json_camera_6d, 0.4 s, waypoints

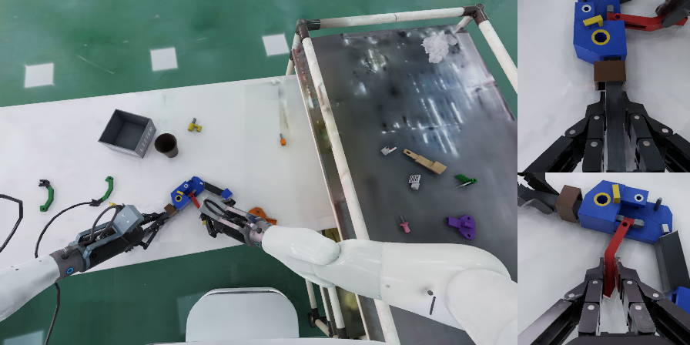R -168 115 776, -68 -11 73, 47 -82 31, 11. L -292 140 772, 45 -20 87, 70 69 -20, 16. Camera 809, 5 -32 -95
{"right": {"position": [-0.168, 0.115, 0.776], "rotation": [-0.563, -0.556, -0.612, 0.472, -0.824, 0.314], "gripper": 0.011}, "left": {"position": [-0.292, 0.140, 0.772], "rotation": [0.560, -0.700, -0.444, 0.698, 0.687, -0.203], "gripper": 0.016}}

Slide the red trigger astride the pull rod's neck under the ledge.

{"right": {"position": [-0.176, 0.101, 0.778], "rotation": [-0.573, -0.555, -0.603, 0.472, -0.825, 0.312], "gripper": 0.008}, "left": {"position": [-0.292, 0.140, 0.772], "rotation": [0.560, -0.700, -0.444, 0.698, 0.687, -0.203], "gripper": 0.007}}
